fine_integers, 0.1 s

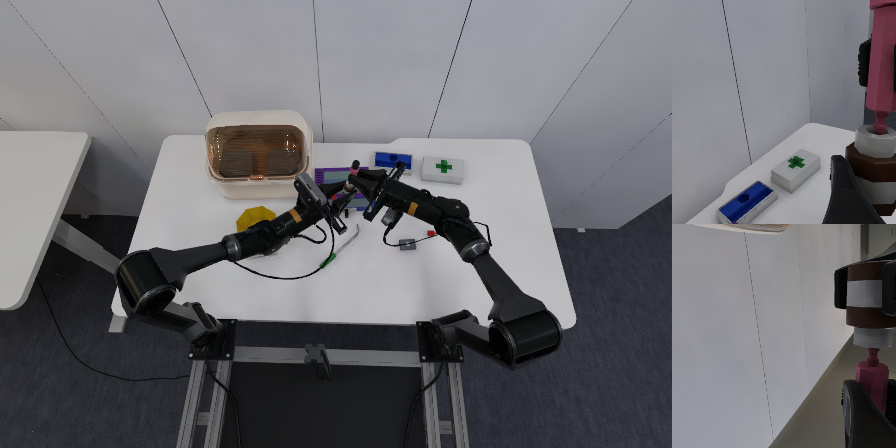R 282 -72 413, 50 86 -4, -86 50 8, 14. L 285 -54 356, 59 -81 -3, -81 -59 -6, 26. Camera -175 -42 1079, 45 2 -89, 1 -100 -2
28213,-7227,41280,-7854,14896,8573,1429,28542,-5448,35592,16697,-9185,16793,2584

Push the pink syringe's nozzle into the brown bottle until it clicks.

28284,-6939,39519,-7944,15065,8511,0,28542,-5448,35590,16618,-9117,16860,0
